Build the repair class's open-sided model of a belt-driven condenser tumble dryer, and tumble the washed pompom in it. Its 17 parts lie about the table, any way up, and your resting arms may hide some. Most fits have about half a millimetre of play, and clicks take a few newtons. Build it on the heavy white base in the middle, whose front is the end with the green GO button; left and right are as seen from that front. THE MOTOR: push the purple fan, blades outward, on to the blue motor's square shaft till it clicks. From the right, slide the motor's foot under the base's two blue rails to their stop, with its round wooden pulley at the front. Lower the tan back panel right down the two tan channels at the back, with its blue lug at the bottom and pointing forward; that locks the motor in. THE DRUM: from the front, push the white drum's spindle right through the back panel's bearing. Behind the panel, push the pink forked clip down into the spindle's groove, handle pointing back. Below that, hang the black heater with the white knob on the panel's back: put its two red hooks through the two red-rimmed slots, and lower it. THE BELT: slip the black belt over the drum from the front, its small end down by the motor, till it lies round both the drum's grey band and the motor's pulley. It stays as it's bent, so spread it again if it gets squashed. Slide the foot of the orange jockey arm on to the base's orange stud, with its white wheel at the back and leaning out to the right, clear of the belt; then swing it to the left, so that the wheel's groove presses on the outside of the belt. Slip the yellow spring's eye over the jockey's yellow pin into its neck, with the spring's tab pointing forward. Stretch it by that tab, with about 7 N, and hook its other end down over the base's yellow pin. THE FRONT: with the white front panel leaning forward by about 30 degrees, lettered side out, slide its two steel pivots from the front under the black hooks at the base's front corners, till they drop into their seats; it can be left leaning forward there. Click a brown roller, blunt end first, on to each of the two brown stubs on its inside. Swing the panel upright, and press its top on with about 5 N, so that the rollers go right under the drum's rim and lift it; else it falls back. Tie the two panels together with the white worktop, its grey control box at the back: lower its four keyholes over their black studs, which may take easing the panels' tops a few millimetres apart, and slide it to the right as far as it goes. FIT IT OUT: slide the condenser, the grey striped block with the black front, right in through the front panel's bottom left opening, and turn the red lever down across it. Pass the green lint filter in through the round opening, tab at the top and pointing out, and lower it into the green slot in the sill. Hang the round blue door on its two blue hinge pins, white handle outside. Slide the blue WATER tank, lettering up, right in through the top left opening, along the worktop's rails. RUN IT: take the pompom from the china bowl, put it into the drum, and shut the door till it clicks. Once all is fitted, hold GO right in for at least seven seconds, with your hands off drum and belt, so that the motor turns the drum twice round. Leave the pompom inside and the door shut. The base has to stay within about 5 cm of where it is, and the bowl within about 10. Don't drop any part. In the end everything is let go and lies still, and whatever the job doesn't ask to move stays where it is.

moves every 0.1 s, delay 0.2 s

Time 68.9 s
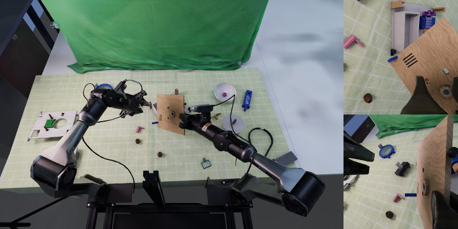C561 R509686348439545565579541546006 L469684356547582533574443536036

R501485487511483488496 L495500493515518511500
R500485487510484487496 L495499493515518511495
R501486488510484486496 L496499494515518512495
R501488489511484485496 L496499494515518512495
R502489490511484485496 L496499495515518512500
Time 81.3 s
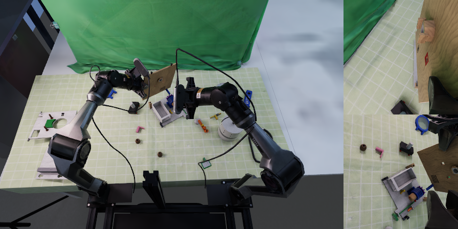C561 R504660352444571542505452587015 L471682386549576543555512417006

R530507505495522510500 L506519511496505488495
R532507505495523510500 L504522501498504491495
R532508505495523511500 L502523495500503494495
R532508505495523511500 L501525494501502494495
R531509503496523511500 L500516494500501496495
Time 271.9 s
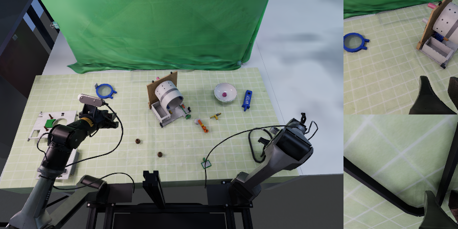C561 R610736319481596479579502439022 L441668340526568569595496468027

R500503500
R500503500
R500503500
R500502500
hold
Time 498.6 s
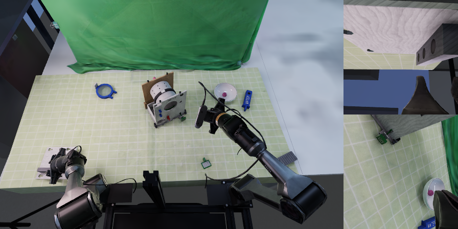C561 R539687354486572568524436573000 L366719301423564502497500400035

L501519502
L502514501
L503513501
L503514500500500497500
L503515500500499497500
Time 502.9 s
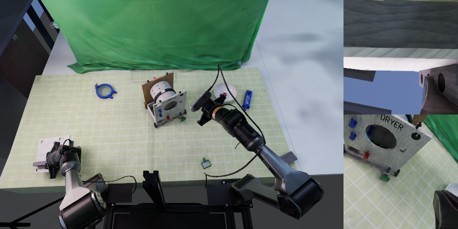C561 R530679358473567569569464563000 L368712307430571507511520403016

R483486510494512522500 L504484519521485494490
R483486510494511522500 L505484520520485493490
R484485509494511521500 L506485521520485493490
R489490507496508514500 L507486521520485492490
R493494506498504508500 L507486521520485491490
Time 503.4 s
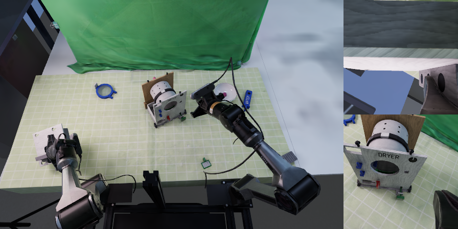C561 R524674361465564569585492552000 L371707313436576512533542416016

R495498504499501503500 L507486522520485491490
R496499504 L508486522519485491490
R497499504 L509486523519485490490
R497498504 L510485523519485489490
R498498503 L511485523519485489490
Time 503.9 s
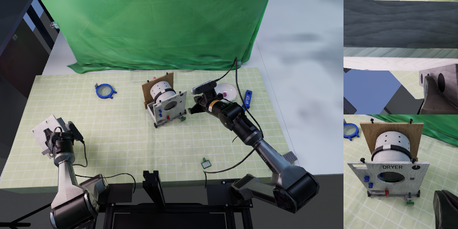C561 R523672361463563568588499548000 L374704321443580519555554436016

R499499502 L511485524518485489490
L512485524518485488490
L512485524518485488490
L514484524517485487490
L514484524517485487490
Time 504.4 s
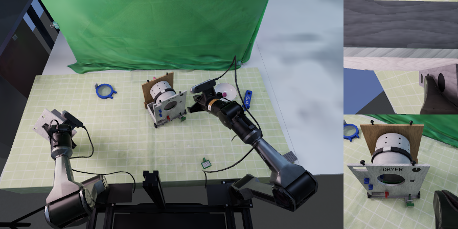C561 R522672362463563569588499548000 L380701330453584526575554462016

L515484524517485486490
L515484524516485486490
L516483525516485485490
L517482525515485484490
L518482524515485484490
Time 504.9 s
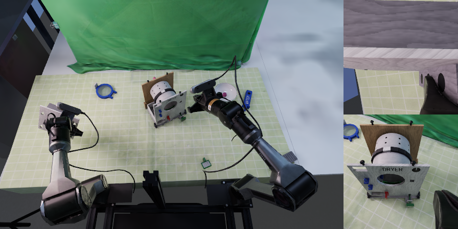C561 R522672362463563569588498548000 L386697339463587534590543488016

L518482524515485484490
L519481524514486483490
L520480524513486483490
L519481523512487484490
L517482520511488485490
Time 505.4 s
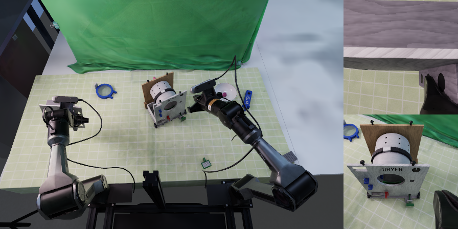C561 R522672362463563569588498548000 L394693347476588542597520513016

L514484517509490488490
L508487511507494492490
L507487510506495494490
L506487509506495495490
L506487510506495495490
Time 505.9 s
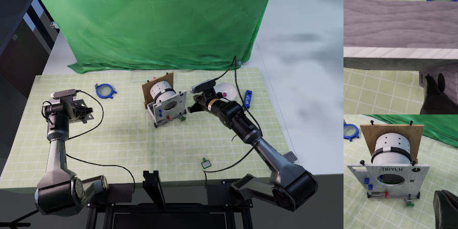C561 R522672362463563569588498548000 L400690352485587547597503525016

L506487510505495495490
L506487510505496495490
L506487509505496495490
L505488508505496495490
L503489507505498497490
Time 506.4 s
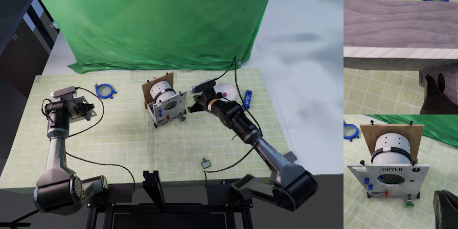C561 R522672362463563569588498548000 L403689355488587548595495531016

L501490505504499499490
L499490505504499500490
L499490504504499501490
L499490504504499501490
L499492504503500501490
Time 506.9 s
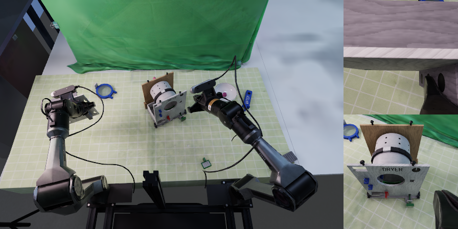C561 R522672362463563569588498548000 L404688356490586549594492533016

L498493503
L499495502
L499497501
L499498500
hold
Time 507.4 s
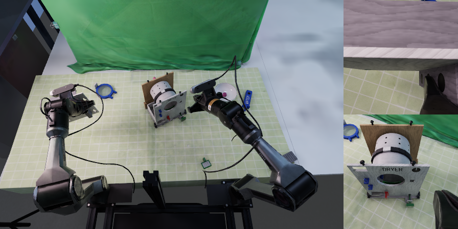C561 R522672362463563569588498548000 L404686357490585551594491533016

L507494506503496494490
L516490512505492487490
L523487517506489481490
L527488518505488478490
L528490517503488477490
L528491516502488477490
L528491515500489476490
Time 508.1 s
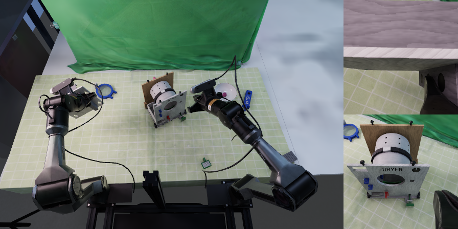C561 R522672362463563569588498548000 L411680363500581558585469543016

L529491514499489476490
L530491513499490476490
L531491512498490476490
L531490512497490475490
L531490511496491475490
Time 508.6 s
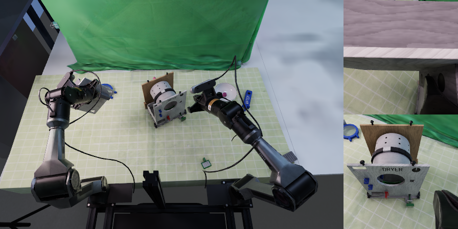C561 R522672362463563569588498548000 L421674370514576563563444554016

L531490510495491475490
L532490509495492475490
L532490509494492475490
L532490508493493476490
L532490508492493476490
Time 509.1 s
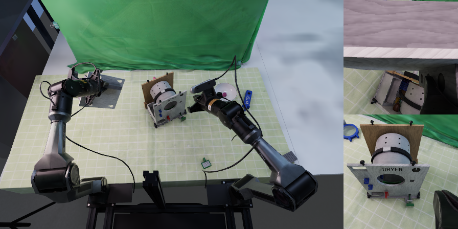C561 R522672362463563569588498548000 L433667375530570565534429562016

L532490507491493476490
L533491506490494475490
L533491506490494475490
L533491505489495476490
L532491504488495476490
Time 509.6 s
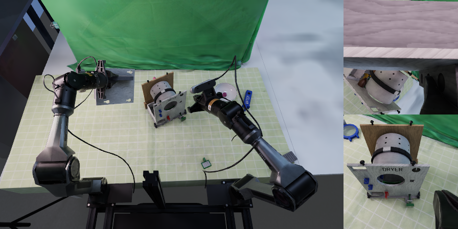C561 R522672362463563569588498548000 L444661379544563564503428569016

L532492504487495477490
L532493504486496477490
L532495503485497477490
L531496503484497477490
L531498503483497478490
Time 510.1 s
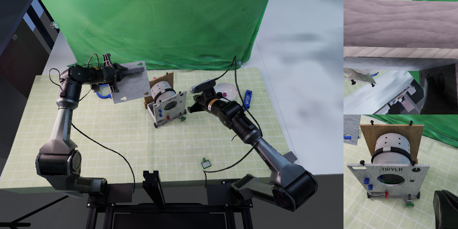C561 R522672362463563569588498548000 L456656383556556561476441577016

L531500503482498479490
L531503503481498480490
L531505503480498480490
L530512504479498481490
L530517506478499482490
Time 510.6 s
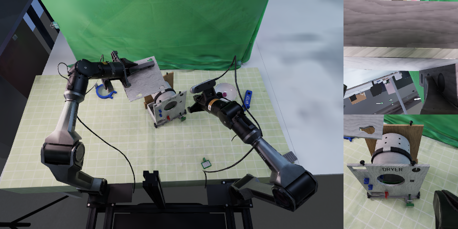C561 R522672362463563569588498548000 L466655386567551554458466584016

L526526507480500486490
L522530507483500489490
L517528504486501492490
L513526503490500495490
L511524501493500496490
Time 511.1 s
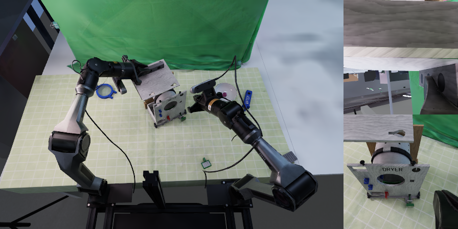C561 R522672362463563569588498548000 L475663390574550545452492587016

L510522501495501497490
L508517499496501498490
L507515499497502498490
L507513498497501498490
L507514498497502498490
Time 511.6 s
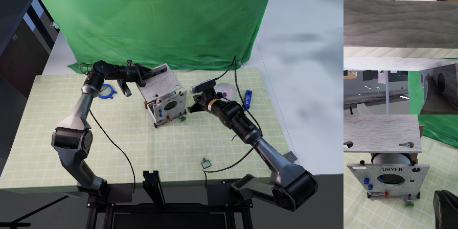C561 R522672362463563569588498548000 L477669391574550544451496587016

L507514498497502498490
L507515498497502498490
L507514498496501498490
L506511497496501498490
L505508496497501498490
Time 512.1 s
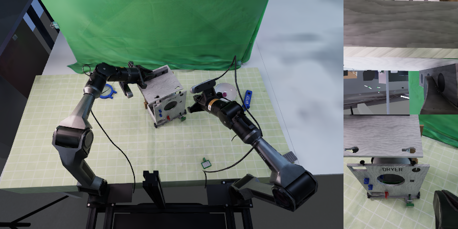C561 R522672362463563569588498548000 L478673392575550544451496587016

L505507496497501498490
L505506496497502499490
L504505496497502499490
L504504496497502499490
L503503496498502499490
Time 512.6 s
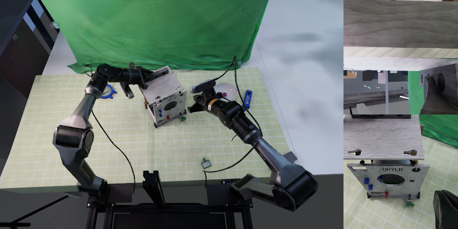C561 R522672362463563569588498548000 L479674392575550544451497587016

L502502496
L501502497
L501501498
hold
hold
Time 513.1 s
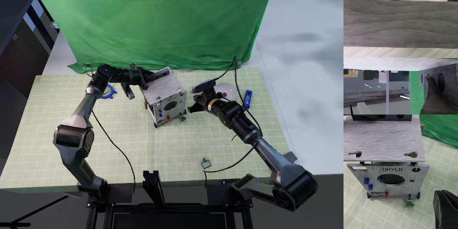C561 R522672362463563569588498548000 L479675391576550542452499588016

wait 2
L500503500
L501505500
L501507500
L502507499
L501506500
L500506502
L499504504
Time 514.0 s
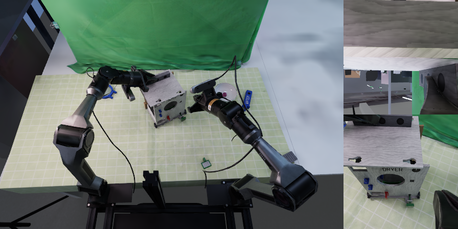C561 R522672362463563569588498548000 L480678390576551540454500589016

L499506503
L499507503
L498509503
L498510503
L498512502
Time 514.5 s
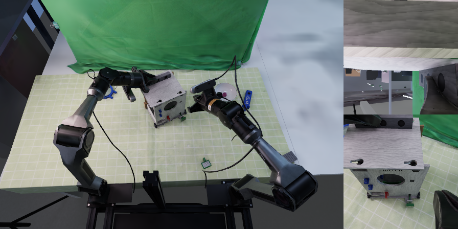C561 R522672362463563569588498548000 L481678390577549541453500588016

L498512502
L498511502
L498508501
L499504501
L499502501
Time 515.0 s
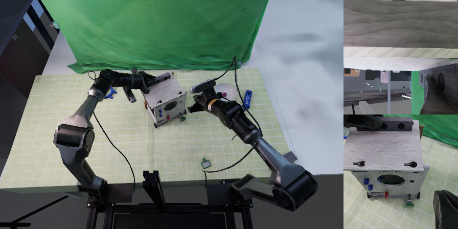C561 R522672362463563569588498548000 L480681390577549541453500588016

L498502501
L498502501
L499502501
L499502501
L499501501
L499501501
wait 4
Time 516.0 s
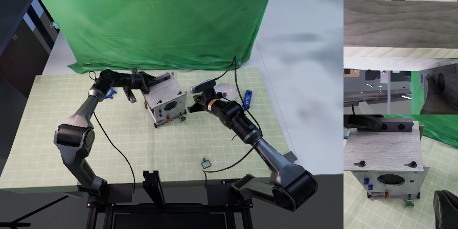C561 R522672362463563569588498548000 L480681391576549541453500588016

L502501502
L504500503
L506500504
L508500506
L509500507500500500490
L509500507
L507501505
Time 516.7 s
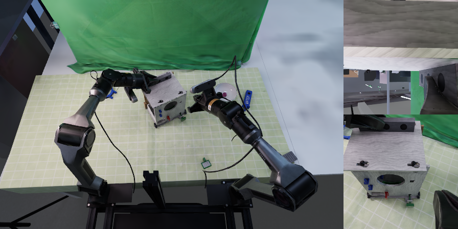C561 R522672362463563569588498548000 L482681392576550542452499588016

L506501504
L505500503
L504500503
L504500503
L504500503
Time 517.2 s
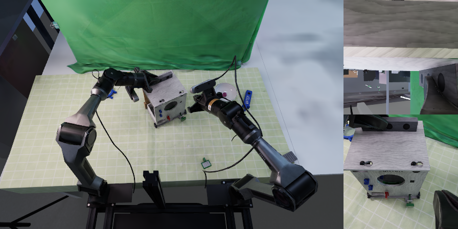C561 R522672362463563569588498548000 L483681392576550542452500588016

L502501502
hold
hold
L501500500500500499518
L501500500500500499518
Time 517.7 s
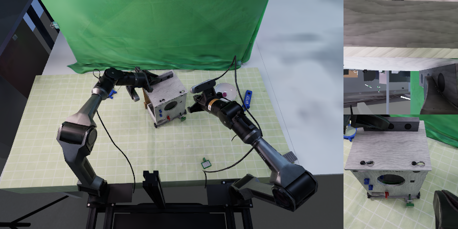C561 R522672362463563569588498548000 L484681393576550542452500588016

L500500500500500500512
L500497499
L500496498
L499496498
L499497499
L500497499
L500497499
L499497499
L499497499
hold
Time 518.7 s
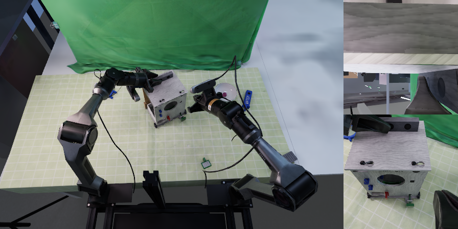C561 R522672362463563569588498548000 L484682393576550542452499588032

hold
hold
hold
R507503503499503499514 L497499499
R515507507498505499507 L494497497
R526512512496509498510 L491495494
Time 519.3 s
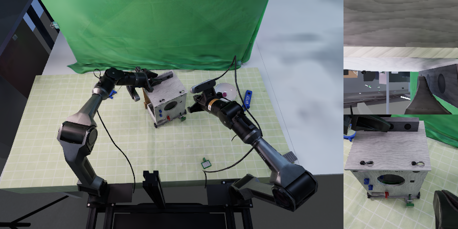C561 R522672362463563569588498548004 L484681393576550542452499588032

R534517514495512498506 L488495492
R538521514494513497500 L486496491
R527518507494509498500 L490501493
R528519505494509498510 L490501492
R532521505493510498510 L489501491
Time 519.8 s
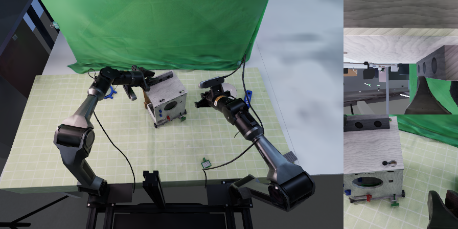C561 R534676369475565571594498535013 L480676391576548544451498587032

R539524507492513498505 L487500490
R527520503493509498500 L490501493
R528520501493509499511 L490498491499502502500
R533521500493510499511 L488495488501503504500
R541523501492513499506 L486490486502503505500
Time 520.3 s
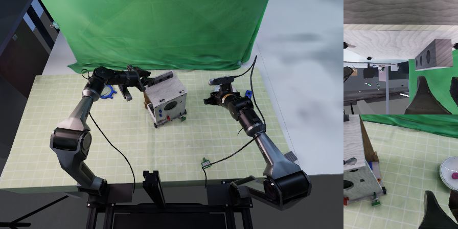C561 R546680372485570570598498522027 L476674389576549543451498587032

R528519499493509499500 L490493489501502503500
R528520496493509499510 L493494490504504505500
R533521495492510499510 L495494489506506507500
R540524495491513500505 L495492487509507510500
R528519495493509500500 L496494491507505508500
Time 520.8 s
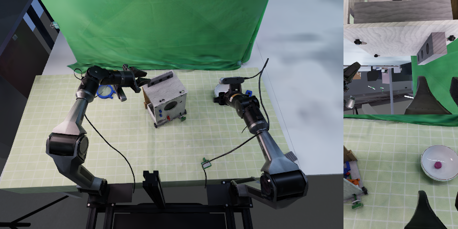C561 R560686373496574568600499507042 L472669385575551542455492589032

R528519492493509500511 L497496491508506508500
R532520490493510500511 L497497490509507509500
R539523489492513500505 L497497489510508510500
R527519490493509500500 L498499491507506508500
R526519488492509501510 L499500491507507508500
